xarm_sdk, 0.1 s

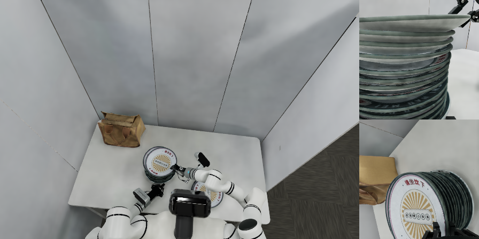R 341 76 190, 35 60 -72, -34 -64 -69, 18. L 289 135 35, 75 -56 -35, -59 -81 1, 0. Camera -94 24 1387, 54 3 -84, 8 -100 2
right.set_servo_cartesian([341.0, 75.6, 190.1, -136.0, -1.3, -29.0])
right.set_gripper_position(244)
left.set_servo_cartesian([289.3, 135.4, 34.8, 178.9, -69.6, -35.2])
left.set_gripper_position(0)

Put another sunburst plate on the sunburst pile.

right.set_servo_cartesian([343.1, 78.7, 184.8, -128.1, -0.9, -29.7])
right.set_gripper_position(254)
left.set_servo_cartesian([290.2, 136.4, 34.9, 178.9, -69.6, -34.7])
